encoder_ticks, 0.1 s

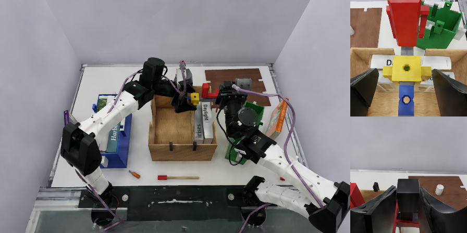R joints 44 55 47 17 42 -8, 311 -173 359, 99 1 13, 1 -100 1, 26. L joints -35 98 88 -15 52 20, 313 -61 281, 2 -96 -27, -100 -2 0, 79. Camera -162 15 944, 51 -1 -86, -1 -100 0
2547,2668,2587,2246,2530,1962,26,1651,3164,3050,1872,2636,2281,79

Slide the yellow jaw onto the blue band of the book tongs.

2547,2668,2587,2246,2530,1962,0,1654,3166,3057,1863,2644,2282,74
